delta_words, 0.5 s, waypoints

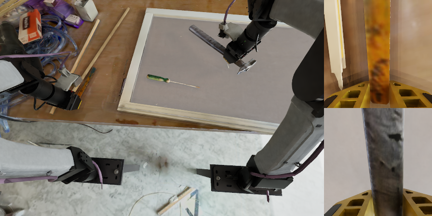R 249 494 396, -10 98 16, 78 -2 63, 26. L -365 534 227, 5 99 11, 95 -1 -30, 18. Camera 545, -4 93 35, 100 4 0

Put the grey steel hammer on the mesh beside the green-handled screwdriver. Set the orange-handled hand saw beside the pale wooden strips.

R left 54 up 18 away 21 tipaway 2 ccw 27 tipleft 1 close 26 L away 2 tipaway 1 close 18
